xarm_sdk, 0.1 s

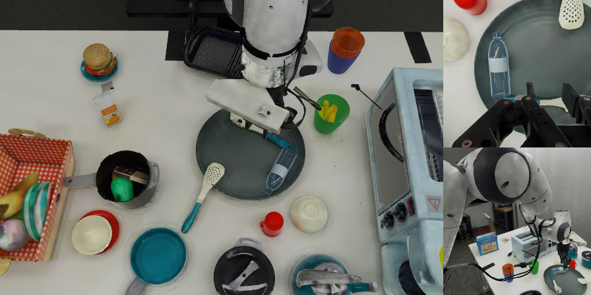R 641 50 139, 11 -1 -99, -52 -85 -5, 37. Camera 1029 -25 826, -45 0 -89, 0 100 0
arm.set_servo_cartesian([640.6, 49.9, 138.7, -177.0, -5.8, -31.8])
arm.set_gripper_position(357)

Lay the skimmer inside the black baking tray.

arm.set_servo_cartesian([704.6, -13.9, 121.1, -179.9, -5.0, -26.4])
arm.set_gripper_position(408)
